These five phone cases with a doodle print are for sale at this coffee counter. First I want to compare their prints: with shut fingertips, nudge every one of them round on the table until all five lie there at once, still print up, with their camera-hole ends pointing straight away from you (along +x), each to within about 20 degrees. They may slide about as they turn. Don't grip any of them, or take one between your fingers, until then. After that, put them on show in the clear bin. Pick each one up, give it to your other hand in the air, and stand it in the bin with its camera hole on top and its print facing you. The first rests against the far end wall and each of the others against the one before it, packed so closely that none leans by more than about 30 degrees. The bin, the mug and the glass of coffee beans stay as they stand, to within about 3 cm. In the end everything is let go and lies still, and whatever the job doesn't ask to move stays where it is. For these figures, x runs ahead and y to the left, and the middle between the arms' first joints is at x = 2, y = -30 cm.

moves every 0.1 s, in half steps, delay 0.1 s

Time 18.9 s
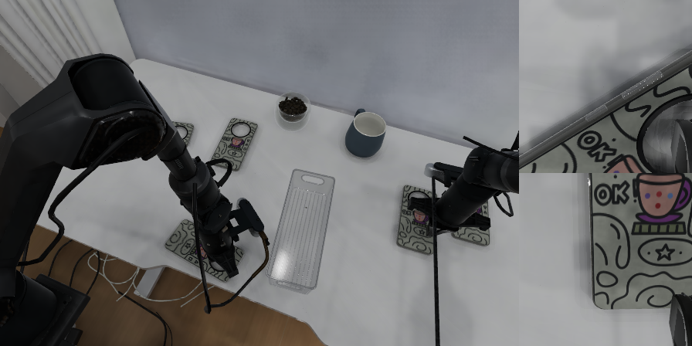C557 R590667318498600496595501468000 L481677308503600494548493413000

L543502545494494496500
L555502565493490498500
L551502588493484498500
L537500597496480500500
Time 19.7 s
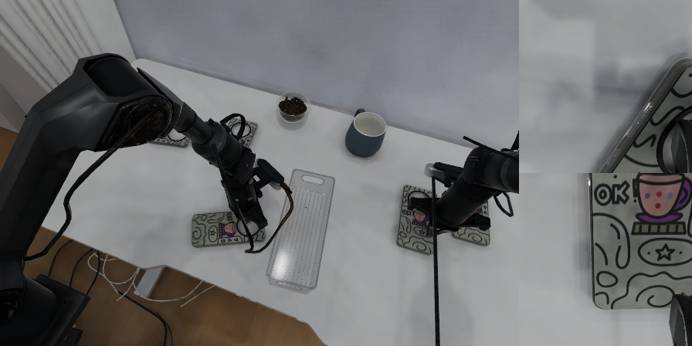C557 R590667318498600496595501468000 L492677334509599493563489423000

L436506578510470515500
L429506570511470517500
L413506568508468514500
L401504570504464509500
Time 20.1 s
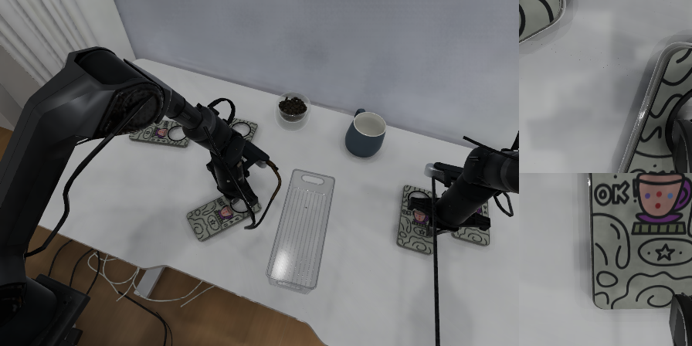C557 R590667318498600496595501468000 L482677346502600500574498433000

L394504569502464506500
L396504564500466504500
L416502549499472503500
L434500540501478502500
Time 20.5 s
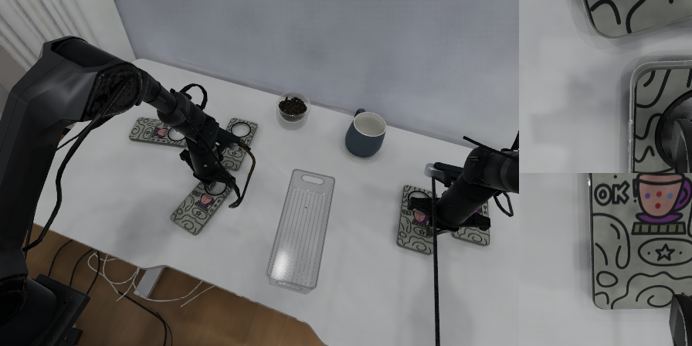C557 R590667318498600496595501468000 L466678356500600500586500449000

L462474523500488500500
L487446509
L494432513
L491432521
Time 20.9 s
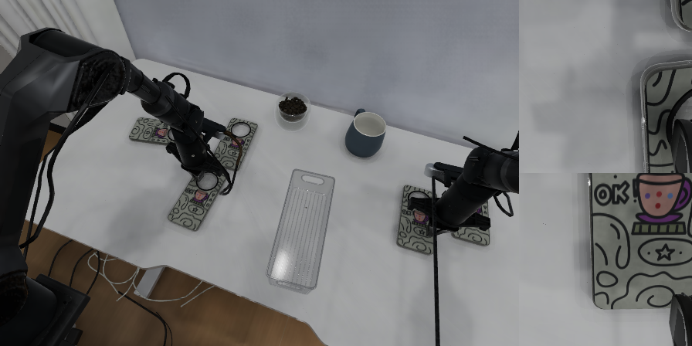C557 R590667318498600496595501468000 L463672359500600501588500453000

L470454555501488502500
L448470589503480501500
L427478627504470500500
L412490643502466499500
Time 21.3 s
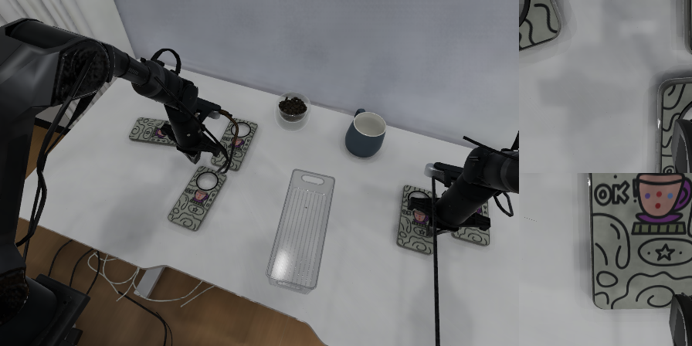C557 R590667318498600496595501468000 L458665371501600504592501460000

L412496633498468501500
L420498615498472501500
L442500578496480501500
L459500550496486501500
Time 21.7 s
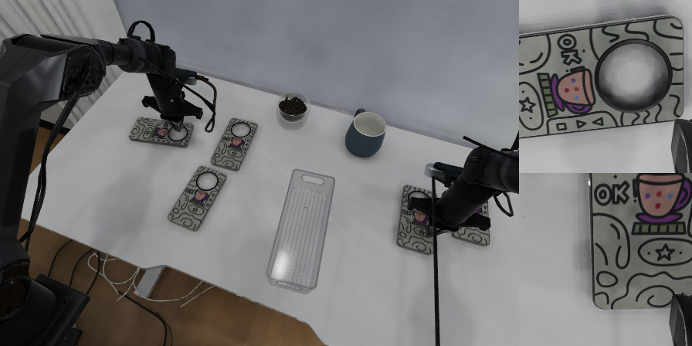C557 R590667318498600496595501468000 L446664392500600505597501475000

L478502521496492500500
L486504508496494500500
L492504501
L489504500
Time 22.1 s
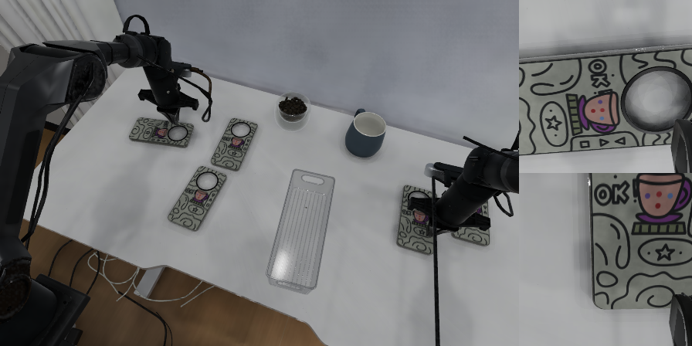C557 R590667318498600496595501468000 L445665395501600504597500477000

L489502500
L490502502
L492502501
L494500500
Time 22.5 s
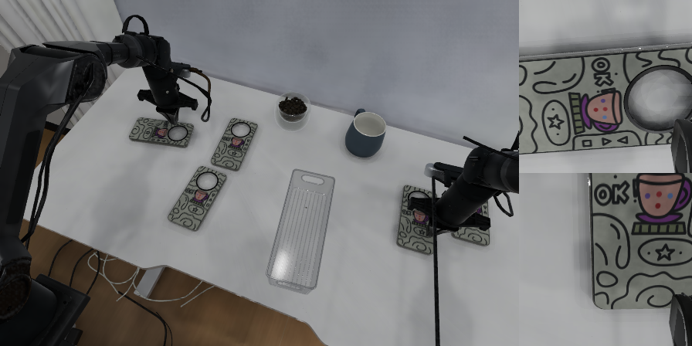C557 R590667318498600496595501468000 L444665395500600503598500478000

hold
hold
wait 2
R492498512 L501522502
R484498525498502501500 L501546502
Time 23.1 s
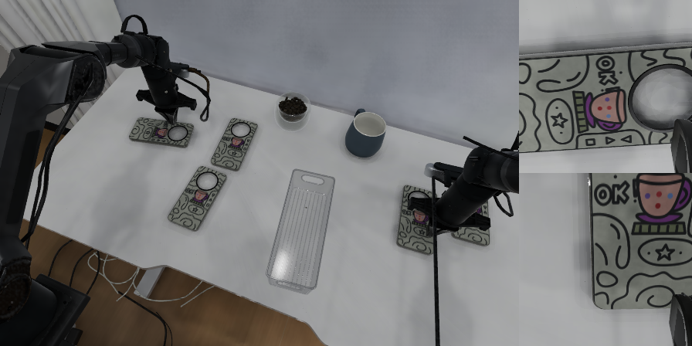C557 R590667319498600497595501468000 L443665395500600503598500478000

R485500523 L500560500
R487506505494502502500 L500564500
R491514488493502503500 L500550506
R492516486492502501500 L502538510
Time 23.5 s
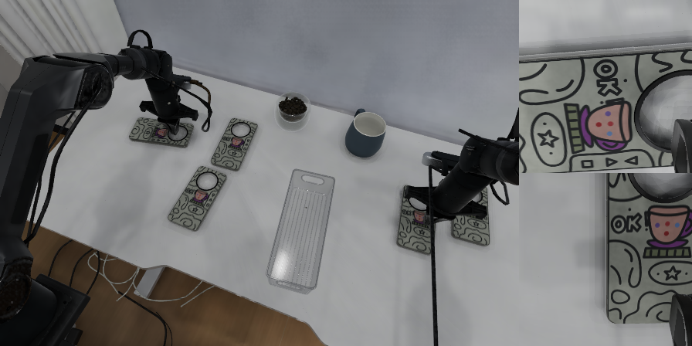C557 R589664323498600499595501468000 L443675393500600501598500478000

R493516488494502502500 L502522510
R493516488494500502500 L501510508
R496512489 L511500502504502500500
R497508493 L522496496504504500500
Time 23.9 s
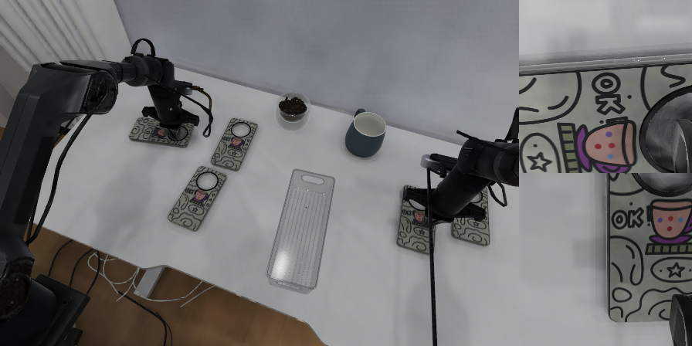C557 R588666322498600497595501467000 L443678394500600501598500478000

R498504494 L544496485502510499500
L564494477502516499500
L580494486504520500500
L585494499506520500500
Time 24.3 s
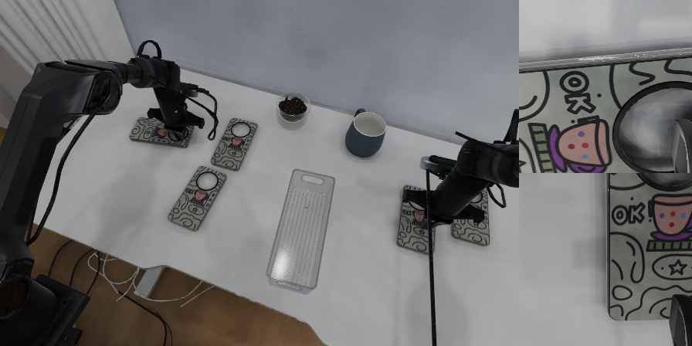C557 R588666322498600496595501467000 L450678391500600501596500474000

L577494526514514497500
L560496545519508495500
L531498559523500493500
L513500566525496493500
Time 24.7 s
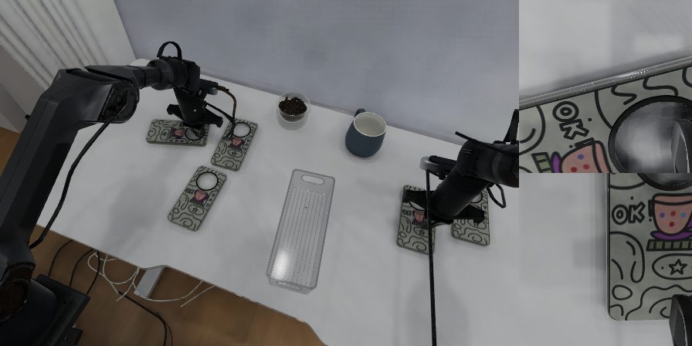C557 R588666322498600496595501467000 L460677397503600509595500469000

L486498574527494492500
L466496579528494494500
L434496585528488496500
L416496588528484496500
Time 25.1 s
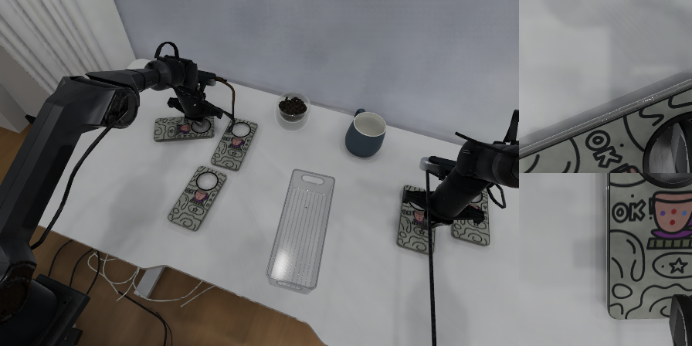C557 R588666322498600496595501468000 L456678408506597522596500474000

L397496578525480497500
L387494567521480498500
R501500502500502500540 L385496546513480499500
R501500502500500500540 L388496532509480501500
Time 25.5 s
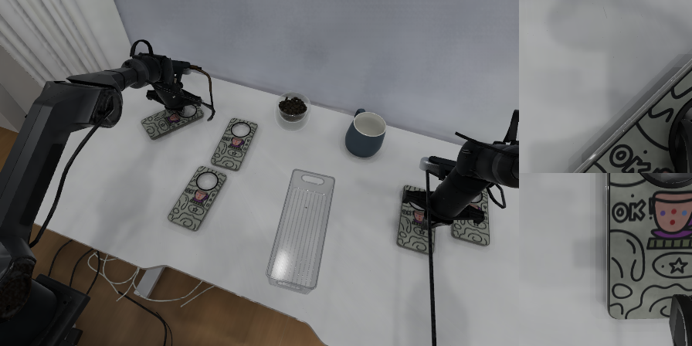C557 R588666322498600496595501468011 L439677418504594533599500486000

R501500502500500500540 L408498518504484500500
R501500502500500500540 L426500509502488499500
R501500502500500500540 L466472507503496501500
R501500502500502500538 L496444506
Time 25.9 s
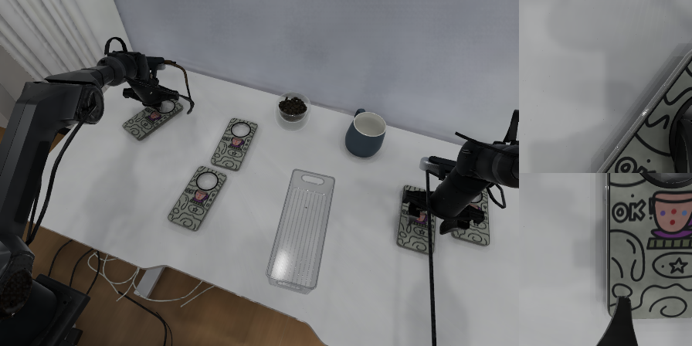C557 R588667322498600496595501468077 L425677420502594533600500495000

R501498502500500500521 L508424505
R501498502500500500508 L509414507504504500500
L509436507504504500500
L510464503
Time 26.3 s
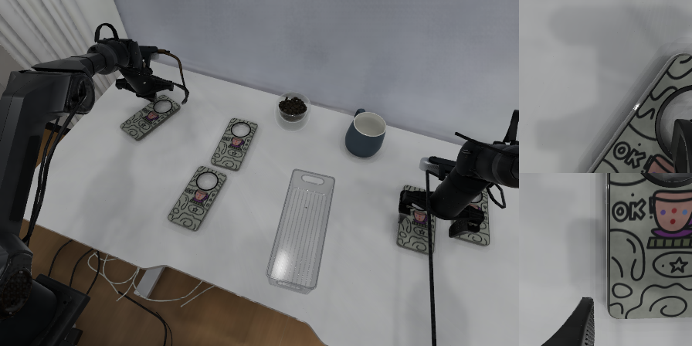C557 R588666322498600496595501468098 L425667421502594534600500496000

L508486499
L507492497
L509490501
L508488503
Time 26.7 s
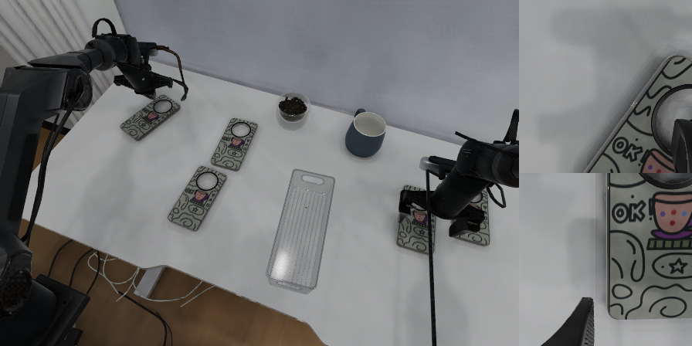C557 R588666322498600496595501468098 L425667420502594534600500496000

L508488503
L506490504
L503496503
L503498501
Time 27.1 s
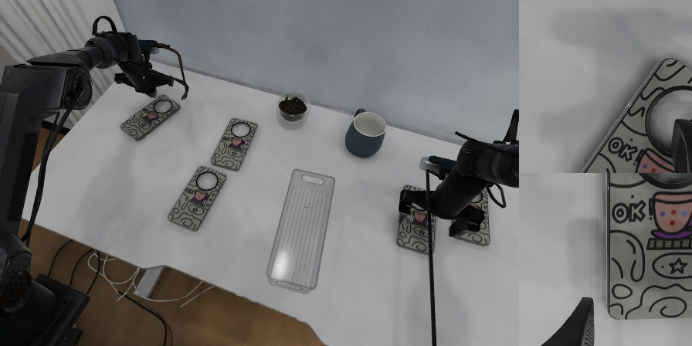C557 R588666322498600496595501468098 L426665421502594534600500494000

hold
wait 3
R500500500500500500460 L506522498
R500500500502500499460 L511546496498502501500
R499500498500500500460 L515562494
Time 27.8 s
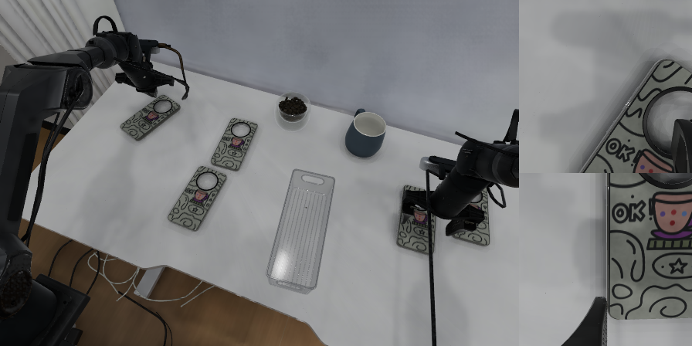C557 R588666322498600496595501468064 L427666421502594535600500494000

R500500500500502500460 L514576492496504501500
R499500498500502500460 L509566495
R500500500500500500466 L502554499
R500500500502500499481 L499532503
